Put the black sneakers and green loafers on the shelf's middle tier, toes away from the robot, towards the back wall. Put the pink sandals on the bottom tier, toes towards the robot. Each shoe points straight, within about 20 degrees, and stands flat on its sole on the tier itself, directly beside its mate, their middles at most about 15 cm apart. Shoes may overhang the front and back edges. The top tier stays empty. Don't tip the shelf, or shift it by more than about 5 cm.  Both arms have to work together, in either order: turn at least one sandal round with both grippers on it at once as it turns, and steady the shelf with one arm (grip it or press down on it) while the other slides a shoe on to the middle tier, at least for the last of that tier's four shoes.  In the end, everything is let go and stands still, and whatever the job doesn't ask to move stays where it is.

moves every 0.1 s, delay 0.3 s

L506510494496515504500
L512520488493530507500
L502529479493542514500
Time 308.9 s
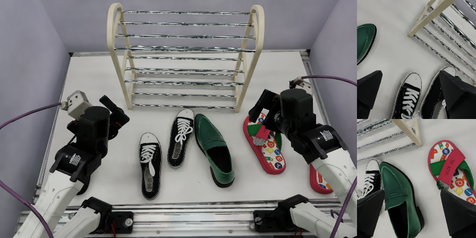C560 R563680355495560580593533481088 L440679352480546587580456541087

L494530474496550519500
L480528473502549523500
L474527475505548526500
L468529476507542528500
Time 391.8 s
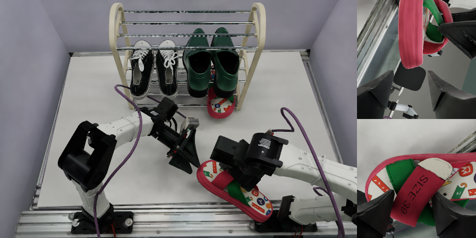C560 R538698312510594532571516431058 L510702318581533452539408504051

L499500498
L499500498
L498501499
hold
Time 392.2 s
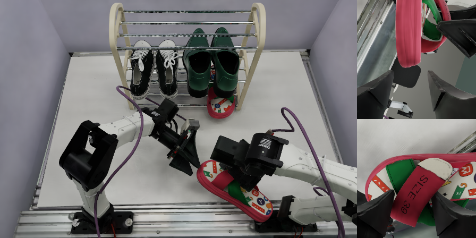C560 R538698312510594532571516432058 L510701317581530450539408509051

hold
hold
L499501499501500500519
L499500500501500499519
L500500500501500499514
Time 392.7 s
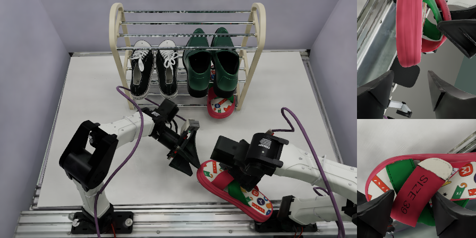C560 R538698312510594532571516432058 L510701317581530449540409510051

hold
hold
L500498501
L507496500501506495500
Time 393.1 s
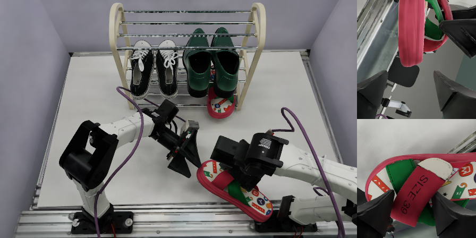C560 R538698312510594532571516432058 L509701316581530449540409510070

L513493499500511491500
L521497499497515491500
L526504499494516493500
L525511497492515497500
L523511496492514499500
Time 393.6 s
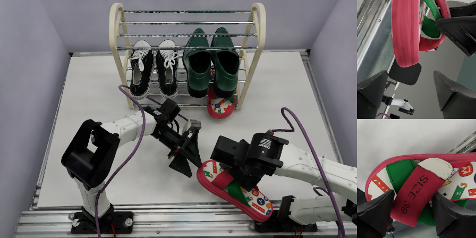C560 R538698312510594532571516432058 L511700316579528446537407506070

L519510497493511500500
L516510497494508501500
L508507496494505502500
L504503498495502501500
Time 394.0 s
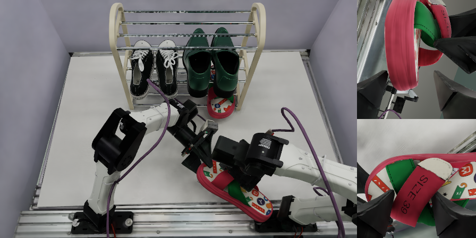C560 R538698312510594532571516432058 L520704317571522433534406504070

L502501499496501501500
L502501501
L502502501
L503502502
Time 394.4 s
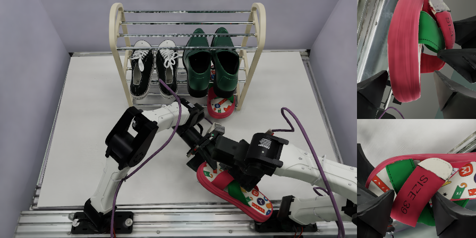C560 R538698312510594532571516432058 L522705316567521429534406505070

L502502501
L501502500
hold
hold
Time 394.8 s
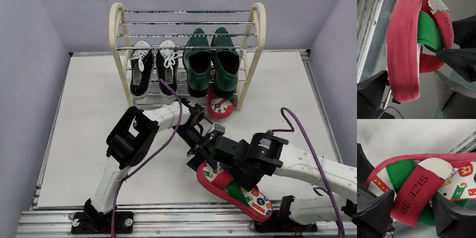C560 R538698312510594532571516431058 L523705316567520428534406506070

hold
hold
hold
L501500500501500500460
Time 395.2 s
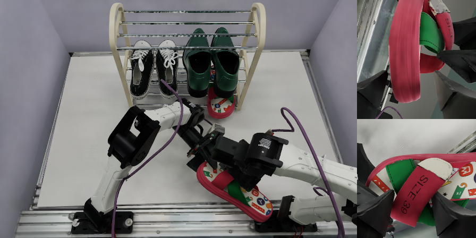C560 R538698312510594532571516431058 L523706316567519428535407508070

L501500500501500500460
L501500500501500500460
L501499501500500499467
L501498500500500499469
L501498500500500499470
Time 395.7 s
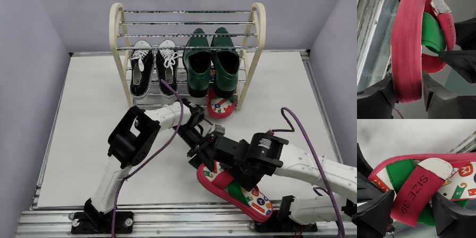C560 R538698312510594532571516431058 L523706316566520428536407507033

L501498500500500499470
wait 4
R498500501500497500490 L501501503500498499490
R496500503501494499490 L501502504500496499490
R493500507501490499490 L499503507500492499490
R490499510501486499490 L496504509500489499490
R486498513501485500490 L492501512502487499490
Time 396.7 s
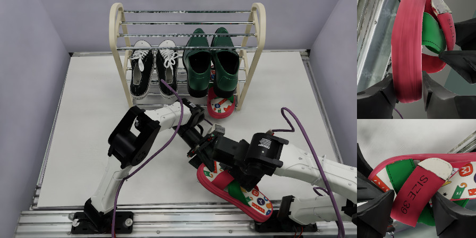C560 R539698312510594532571516431058 L523706316566520428536407507031

R485496516503483501490 L492498514504486499490
R486495517503483500490 L492497515505486499490
R487495516503483500490 L494496515505486499490
R488495517503484499490 L495496516506485499490
